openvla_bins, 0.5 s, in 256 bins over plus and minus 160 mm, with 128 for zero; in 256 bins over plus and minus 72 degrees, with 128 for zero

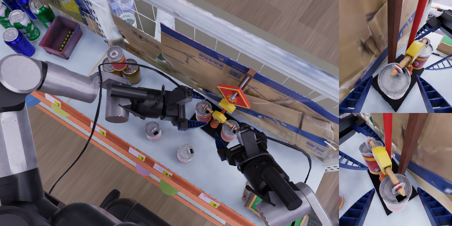R 196 60 784, -25 -54 80, 92 -38 3, 85. L 106 -8 800, 92 12 38, 4 92 -39, 84. Camera 843, 0 -29 -96

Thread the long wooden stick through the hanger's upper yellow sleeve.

130 132 121 128 128 128 213 120 127 124 128 128 128 212
